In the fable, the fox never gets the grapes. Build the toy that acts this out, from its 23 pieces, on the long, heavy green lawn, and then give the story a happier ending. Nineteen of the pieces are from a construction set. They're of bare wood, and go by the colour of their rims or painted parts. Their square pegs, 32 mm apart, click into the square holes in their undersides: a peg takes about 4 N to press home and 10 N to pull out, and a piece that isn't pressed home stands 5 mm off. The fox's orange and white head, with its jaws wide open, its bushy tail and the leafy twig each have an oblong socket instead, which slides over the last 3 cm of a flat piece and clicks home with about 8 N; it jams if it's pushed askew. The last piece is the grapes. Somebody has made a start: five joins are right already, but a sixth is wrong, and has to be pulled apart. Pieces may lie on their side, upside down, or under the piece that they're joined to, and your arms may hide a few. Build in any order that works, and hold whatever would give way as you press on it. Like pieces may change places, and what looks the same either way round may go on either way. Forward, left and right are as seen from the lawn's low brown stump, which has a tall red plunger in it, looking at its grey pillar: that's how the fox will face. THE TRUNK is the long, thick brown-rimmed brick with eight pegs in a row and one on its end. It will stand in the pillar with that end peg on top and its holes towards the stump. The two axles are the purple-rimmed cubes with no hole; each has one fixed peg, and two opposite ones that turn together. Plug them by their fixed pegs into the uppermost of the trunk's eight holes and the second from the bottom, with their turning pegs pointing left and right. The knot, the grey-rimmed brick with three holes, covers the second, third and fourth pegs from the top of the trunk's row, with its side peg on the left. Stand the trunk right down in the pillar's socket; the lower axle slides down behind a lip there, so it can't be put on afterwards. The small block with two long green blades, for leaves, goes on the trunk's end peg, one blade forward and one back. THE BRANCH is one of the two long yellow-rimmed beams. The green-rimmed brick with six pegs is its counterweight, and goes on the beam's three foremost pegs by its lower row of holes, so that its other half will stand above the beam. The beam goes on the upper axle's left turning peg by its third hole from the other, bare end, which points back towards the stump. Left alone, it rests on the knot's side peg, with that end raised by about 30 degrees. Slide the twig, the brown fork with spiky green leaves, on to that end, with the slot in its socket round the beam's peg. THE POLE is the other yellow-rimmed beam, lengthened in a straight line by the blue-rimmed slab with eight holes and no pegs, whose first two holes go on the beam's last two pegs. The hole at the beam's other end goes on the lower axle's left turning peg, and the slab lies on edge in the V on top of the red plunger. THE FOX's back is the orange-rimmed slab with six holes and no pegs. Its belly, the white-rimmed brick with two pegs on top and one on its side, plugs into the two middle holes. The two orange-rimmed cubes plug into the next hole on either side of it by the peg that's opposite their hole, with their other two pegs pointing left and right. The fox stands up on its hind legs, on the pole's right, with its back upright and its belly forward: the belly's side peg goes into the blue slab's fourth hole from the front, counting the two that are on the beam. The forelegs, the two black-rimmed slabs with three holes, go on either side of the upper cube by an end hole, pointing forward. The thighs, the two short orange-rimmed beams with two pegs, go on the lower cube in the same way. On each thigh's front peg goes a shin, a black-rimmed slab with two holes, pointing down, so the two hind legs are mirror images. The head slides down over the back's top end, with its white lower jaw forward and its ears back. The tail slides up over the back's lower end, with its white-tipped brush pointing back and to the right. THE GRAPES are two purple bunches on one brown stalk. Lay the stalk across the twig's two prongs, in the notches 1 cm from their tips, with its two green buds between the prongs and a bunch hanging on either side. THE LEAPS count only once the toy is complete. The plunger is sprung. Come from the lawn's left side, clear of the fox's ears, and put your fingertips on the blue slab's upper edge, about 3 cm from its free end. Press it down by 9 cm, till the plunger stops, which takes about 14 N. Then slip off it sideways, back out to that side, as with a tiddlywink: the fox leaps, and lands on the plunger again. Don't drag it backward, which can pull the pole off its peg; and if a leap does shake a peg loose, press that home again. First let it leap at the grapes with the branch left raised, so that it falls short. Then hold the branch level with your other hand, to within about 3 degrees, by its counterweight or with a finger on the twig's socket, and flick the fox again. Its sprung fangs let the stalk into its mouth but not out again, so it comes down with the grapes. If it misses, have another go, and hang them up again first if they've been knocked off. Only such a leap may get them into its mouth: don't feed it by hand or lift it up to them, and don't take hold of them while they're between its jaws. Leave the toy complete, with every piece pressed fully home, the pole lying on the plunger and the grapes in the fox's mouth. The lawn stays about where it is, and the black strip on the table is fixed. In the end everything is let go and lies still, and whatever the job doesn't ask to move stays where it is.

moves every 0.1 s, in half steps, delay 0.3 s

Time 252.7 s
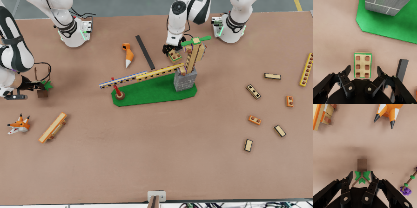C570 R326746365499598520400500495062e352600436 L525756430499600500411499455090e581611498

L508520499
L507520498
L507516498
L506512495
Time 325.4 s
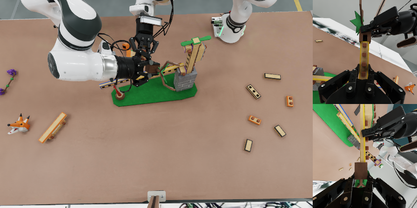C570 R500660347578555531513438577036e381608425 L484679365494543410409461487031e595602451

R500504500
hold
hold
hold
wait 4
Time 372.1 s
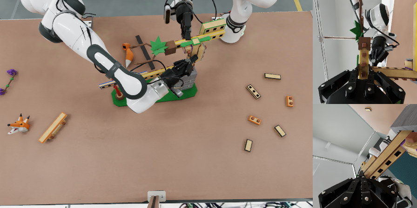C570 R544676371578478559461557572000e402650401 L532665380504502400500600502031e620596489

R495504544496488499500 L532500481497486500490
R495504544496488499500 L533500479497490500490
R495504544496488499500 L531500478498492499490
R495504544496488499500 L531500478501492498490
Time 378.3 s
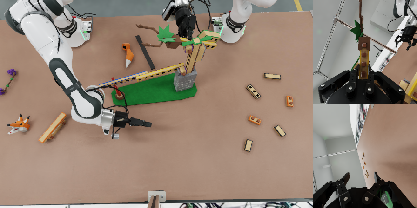C570 R491725304594531488473593522083e383637398 L532665381506491401455588489031e614595483

R402510444476516515500
R420504453482514511500
R416502455482514511500
R411504456480516513500
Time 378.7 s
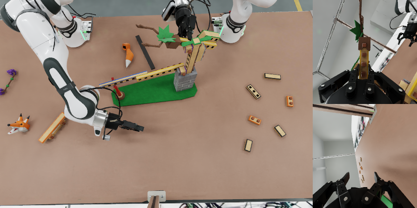C570 R481728299591536479467593516083e380634398 L532665381506491401455588489031e614595483

R405504454479516514500
R417500461482514511500
R423496465484512511500
R431496469484510511500
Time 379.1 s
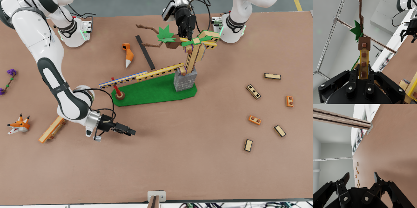C570 R470730294587541471461591511083e378632399 L532665381506491401455588489031e614595483

R436494469486510509500
R443492470487508508500
R449492472488508506500
R455492474489508504500
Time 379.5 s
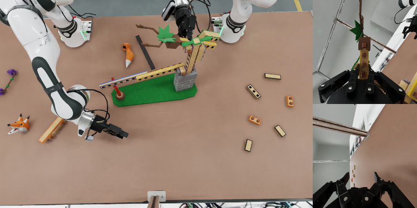C570 R461732291583544465456589508083e376630400 L532665381506491401455588489031e614595483

R459490475489506504500
R461490476489506504500
R462490474490506503500
R462490474490506503500
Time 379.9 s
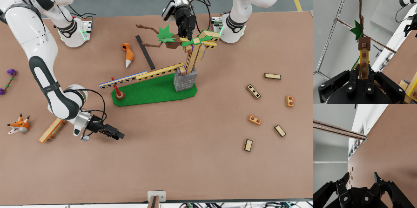C570 R456733290580546462453588506083e376629400 L532665381506491401455588489031e614595483

R465488477492506501500
R471488478492506501500
R476486479493506500500
R480486480493504500500
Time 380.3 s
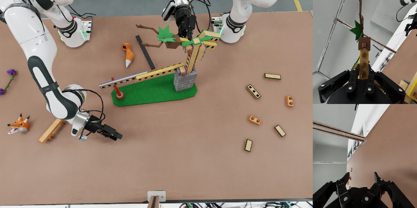C570 R453733289579547461451587505083e375629401 L532665381506491401455588489031e614595483

R480486480493504500500
R480486480493504500500
R480486480493504500500
R480486480493504500500
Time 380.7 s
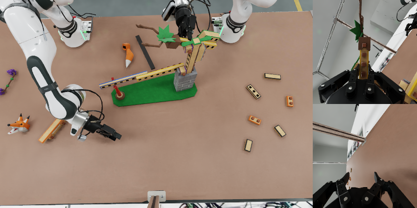C570 R452734289579547460451587505083e375628401 L532665381506491401454588489031e614595483

R481486478493504500500
R483488482494504501500
R490492487
R494494491
R496496492
R496498492
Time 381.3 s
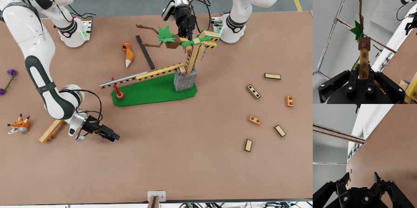C570 R450732288578547458450587504083e375628401 L532665381506491401454588489031e614595483

R496498492
R496498492
R496498492
R496498492
R498498493
R499498494
R499498494
R501498496
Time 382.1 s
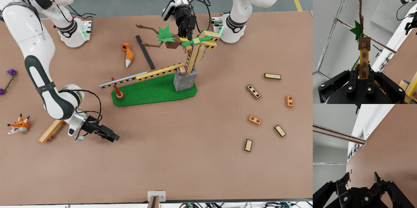C570 R450732287578546458450587504083e375628401 L532665381506491401454588489031e614595483

R501498496
R501498496
R501498496
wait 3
R472504491496504505500
R442508487492506511500
R418512483488510516500
R432508491490508513500
R428508499492506514500
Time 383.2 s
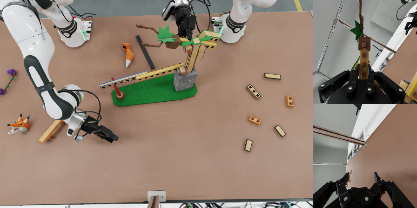C570 R448732286576547456449586503083e374628401 L532665381506491401454588489031e614595483

R423508503492506517500
R412508504491508518500
R432506507494506515500
R429506512494506515500
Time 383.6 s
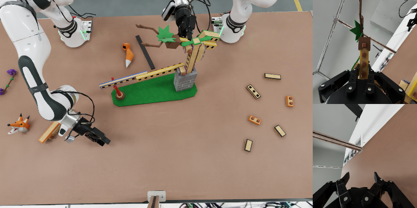C570 R437734282570550449443582501083e373627401 L532665381506491401454588489031e614595483

R423506513495506516500
R412506511494508518500
R430504513495506514500
R429502515495506514500
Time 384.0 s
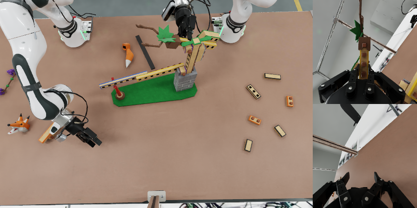C570 R425735281563553444436576500083e371625403 L532665381506491401455588489031e614595483

R424504518495506516500
R414506518494506518500
R432502517496504515500
R430502520496504515500
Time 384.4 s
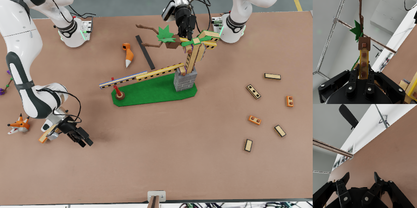C570 R413736280556556439429571501083e370623404 L532665381506491401455588489031e614595483

R424502521495506516500
R415502524496508519500
R434502521496504515500
R434500525498504513500
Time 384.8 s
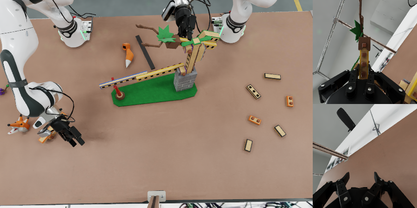C570 R401737281548559436423564502083e368621406 L532665381506491401455588489032e614595483

R428500526498504516500
R416500529498506519500
R435498527498504513500
R434498531499504514500
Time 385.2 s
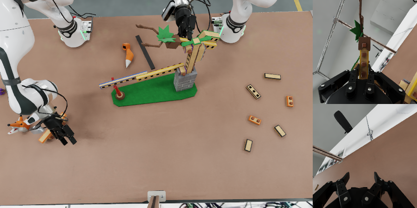C570 R389737283540562433418557504083e367619407 L532665381506491401455588489032e614595483

R429498535498504516500
R420500537498506519500
R439498532499504514500
R438498533499504514500
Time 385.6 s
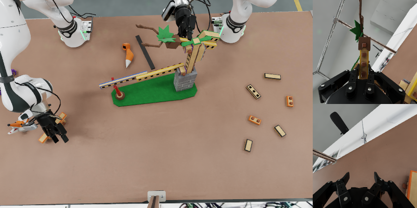C570 R377738285532565431414550506083e366617409 L532665381506491401455588489032e614595483

R434498538501504516500
R425498544501506518500
R444496535502504514500
R443496540502504514500
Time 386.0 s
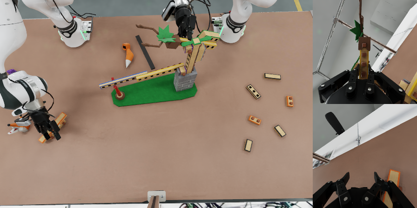C570 R366738289524567429410542510083e365615411 L532665381506491401455588489032e614595483

R442496544504504515500
R433498550504504518500
R450496540502502514500
R449494545502502514500
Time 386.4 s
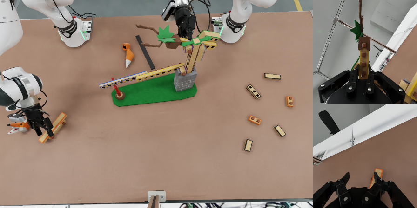C570 R354739294515569429407535514083e364614412 L532665381506491401455588489032e614595483

R446496549504502515500
R435496557504504518500
R454494545503502512500
R454494548505502514500
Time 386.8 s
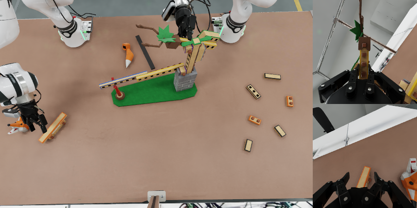C570 R344739299507571430405527517083e363612414 L532665381506491401455588489032e614595483

R451494553506502515500
R442496561507502518500
R459494549505502514500
R458494553506502512500
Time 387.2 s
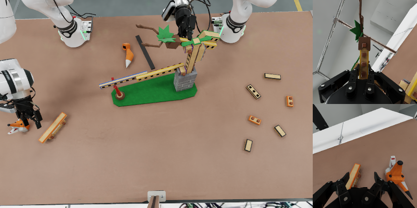C570 R334740306499573432404519521083e362611416 L532665381506491401455588489032e614595483

R455494557506502512500
R451494563508502513500
R463492550504500511500
R469494544506500509500
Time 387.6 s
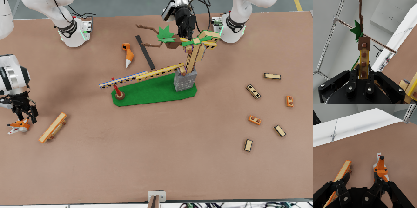C570 R325741314492576435404511525083e362609418 L532665381506491401455588489032e614595483

R475498536504500508500
R478500533504500508500
R481500528504498508500
R485500524504498508500
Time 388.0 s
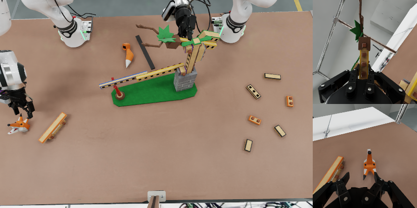C570 R318741321486577438404505527083e362608419 L532665381506491401455588489032e614595483

R489502512
R492506504
R494510498
R494514495
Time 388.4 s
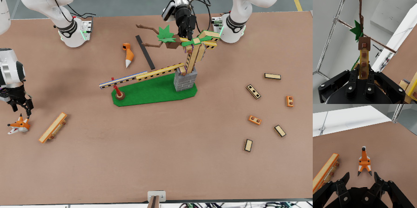C570 R313743326483578440404500529083e362608420 L532665381506491401455588489032e614595483

R492520491502498504500
R493520490
R494516488
R495510484
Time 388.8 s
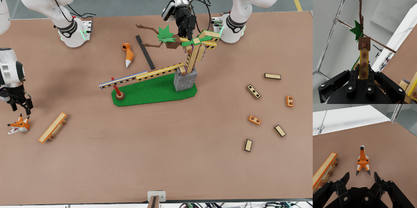C570 R312743326482579441404500529083e362608419 L532665381506491401455588489032e614595483

R496506482
R496502482
R496502482
R498502483
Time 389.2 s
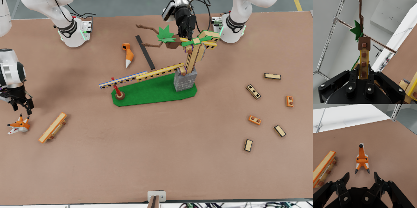C570 R312745327481579442404499529083e362609418 L532665381506491401455588489032e614595483

R498502483
R498504483
R498504483
R498504483
R496504485
R496504485
R496504485
R498504486
R497502488
R498502489
